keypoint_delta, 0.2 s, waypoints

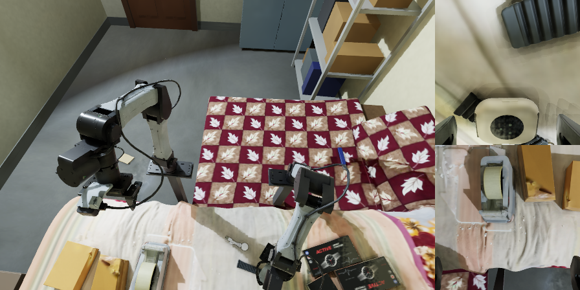R -288 609 200, -3 88 -47, -100 1 9, 98. L 237 979 90, 20 98 5, -77 12 62, 75. Camera 1025, 0 84 55, 100 0 0

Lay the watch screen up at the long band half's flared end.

R500500500500500500500500500 L504510505509499501500498504
